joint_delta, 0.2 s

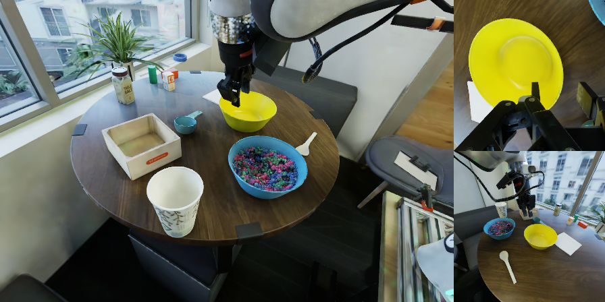R joints 5 17 10 -92 -25 103 20, 629 62 139, 1 -37 -93, -1 93 -37, 46. Camera 422 512 396, 33 -66 -67, -85 -52 10

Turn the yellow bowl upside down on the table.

R516539498545474477519499
